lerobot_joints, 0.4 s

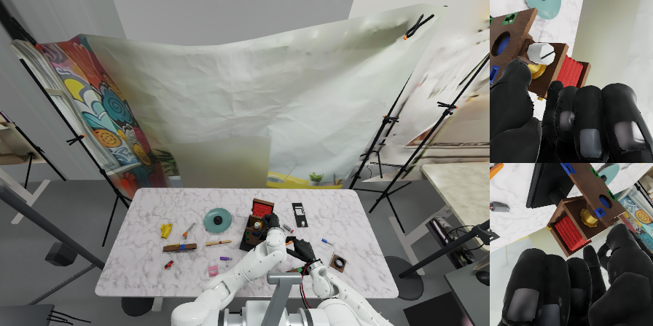R joints -127 -28 83 -133 -11 12 -22, 361 -152 244, 30 94 -19, -95 30 -1, 26, tips 18 -136 208, 30 -156 193, 12 -122 113, 25 -126 115, 25 -115 98. L joints 60 -97 -36 -101 119 -29 -79, 460 -41 266, 20 51 -84, 95 -30 4, 36, tips -18 144 192, -7 181 197, -9 130 109, -4 127 98, 8 126 85. Camera -88 66 1320, 69 -1 -73, -1 -100 1
{"right_j1.pos": -127.2, "right_j2.pos": -27.8, "right_j3.pos": 82.7, "right_j4.pos": -132.7, "right_j5.pos": -10.6, "right_j6.pos": 12.2, "right_j7.pos": -22.4, "right_grip.pos": 29, "right_thumb_x.pos": 18.0, "right_thumb_y.pos": -136.3, "right_thumb_z.pos": 207.6, "right_index_x.pos": 30.5, "right_index_y.pos": -155.7, "right_index_z.pos": 193.0, "right_middle_x.pos": 12.3, "right_middle_y.pos": -121.8, "right_middle_z.pos": 112.6, "right_ring_x.pos": 25.3, "right_ring_y.pos": -125.7, "right_ring_z.pos": 114.7, "right_little_x.pos": 25.1, "right_little_y.pos": -114.6, "right_little_z.pos": 97.8, "left_j1.pos": 59.9, "left_j2.pos": -96.6, "left_j3.pos": -36.2, "left_j4.pos": -100.7, "left_j5.pos": 118.6, "left_j6.pos": -29.1, "left_j7.pos": -79.3, "left_grip.pos": 38, "left_thumb_x.pos": -18.3, "left_thumb_y.pos": 144.3, "left_thumb_z.pos": 192.4, "left_index_x.pos": -7.1, "left_index_y.pos": 181.0, "left_index_z.pos": 197.0, "left_middle_x.pos": -8.6, "left_middle_y.pos": 130.3, "left_middle_z.pos": 109.1, "left_ring_x.pos": -4.0, "left_ring_y.pos": 126.5, "left_ring_z.pos": 97.7, "left_little_x.pos": 8.5, "left_little_y.pos": 126.0, "left_little_z.pos": 85.3}

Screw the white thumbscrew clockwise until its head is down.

{"right_j1.pos": -127.2, "right_j2.pos": -27.8, "right_j3.pos": 82.7, "right_j4.pos": -132.7, "right_j5.pos": -10.6, "right_j6.pos": 12.2, "right_j7.pos": -22.4, "right_grip.pos": 31, "right_thumb_x.pos": 18.1, "right_thumb_y.pos": -136.4, "right_thumb_z.pos": 207.5, "right_index_x.pos": 30.5, "right_index_y.pos": -155.7, "right_index_z.pos": 193.0, "right_middle_x.pos": 12.3, "right_middle_y.pos": -121.8, "right_middle_z.pos": 112.6, "right_ring_x.pos": 25.2, "right_ring_y.pos": -125.7, "right_ring_z.pos": 114.6, "right_little_x.pos": 25.0, "right_little_y.pos": -114.6, "right_little_z.pos": 97.7, "left_j1.pos": 58.8, "left_j2.pos": -103.8, "left_j3.pos": -40.3, "left_j4.pos": -92.5, "left_j5.pos": 122.5, "left_j6.pos": -25.0, "left_j7.pos": -82.6, "left_grip.pos": 42, "left_thumb_x.pos": -18.1, "left_thumb_y.pos": 144.4, "left_thumb_z.pos": 192.3, "left_index_x.pos": -6.9, "left_index_y.pos": 180.8, "left_index_z.pos": 196.9, "left_middle_x.pos": -8.6, "left_middle_y.pos": 130.3, "left_middle_z.pos": 109.1, "left_ring_x.pos": -4.0, "left_ring_y.pos": 126.5, "left_ring_z.pos": 97.7, "left_little_x.pos": 8.5, "left_little_y.pos": 126.0, "left_little_z.pos": 85.3}
